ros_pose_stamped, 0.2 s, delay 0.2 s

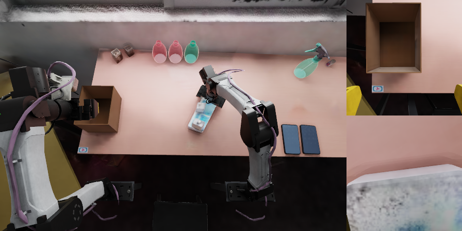R 449 -166 14, 17 -13 -98, -47 -88 3, 86. L 275 353 307, 43 -1 -90, 1 -100 1, 94. Camera 51 36 852, 34 -1 -94, 0 -100 1
right_pose: {position: {x: 0.4489, y: -0.1658, z: 0.0142}, orientation: {x: 0.965, y: -0.240, z: 0.099, w: 0.042}}
right_gripper: {position: 0.0865}
left_pose: {position: {x: 0.2753, y: 0.3528, z: 0.3072}, orientation: {x: 0.975, y: 0.007, z: 0.220, w: 0.006}}
left_gripper: {position: 0.0944}

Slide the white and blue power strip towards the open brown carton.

right_pose: {position: {x: 0.3955, y: -0.1159, z: 0.0172}, orientation: {x: 0.911, y: -0.402, z: 0.079, w: 0.046}}
right_gripper: {position: 0.0463}
